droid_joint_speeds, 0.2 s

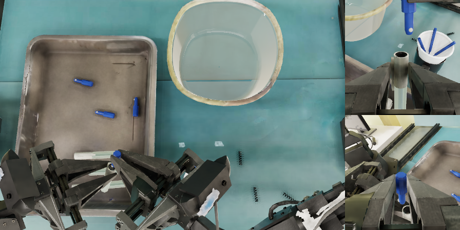R joints 29 21 5 -91 67 138, -73 75 254, 63 76 -16, 66 -64 -40, 10. L joints -44 -4 49 90 62 -137, -85 105 182, 41 -85 -34, -88 -47 11, 17. Camera -157 -4 812, 26 0 -97, 1 -100 0

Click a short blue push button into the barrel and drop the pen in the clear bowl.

[0.00, 0.01, -0.01, 0.01, -0.01, 0.00, 1.00, 0.00, 0.00, 0.00, 0.00, 0.00, 0.00, 1.00]
